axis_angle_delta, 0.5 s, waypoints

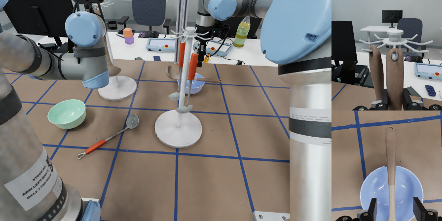R 716 -91 180, 0 -3 -100, -100 9 0, 52. L 655 330 353, 92 25 -29, 26 -96 0, 21. Camera -35 30 598, 70 4 -71, 7 -100 2

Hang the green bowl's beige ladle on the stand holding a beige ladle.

right position: 0.1 0.0 0.0; rotation: -0.03 0.73 -0.68 0.3; gripper: 5.1
left position: -0.4 2.6 0.2; rotation: 0.00 -0.02 -1.00 25.7; gripper: 0.1
